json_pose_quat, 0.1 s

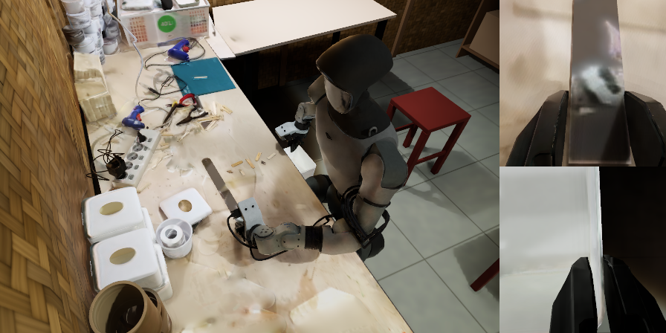R -33 -313 -62, 26 1 -97, 2 -100 -1, 6. L 269 -27 9, 6 -81 -59, -100 -8 0, 32. Camera 465 513 855, -25 -64 -73, -93 37 0
{"right": {"position": [-0.033, -0.313, -0.062], "rotation": [0.004, -0.992, -0.009, -0.130], "gripper": 0.006}, "left": {"position": [0.269, -0.027, 0.009], "rotation": [0.309, 0.653, -0.605, 0.335], "gripper": 0.032}}

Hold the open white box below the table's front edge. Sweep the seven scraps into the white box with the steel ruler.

{"right": {"position": [-0.034, -0.311, -0.062], "rotation": [0.004, -0.992, -0.012, -0.128], "gripper": 0.000}, "left": {"gripper": 0.000}}
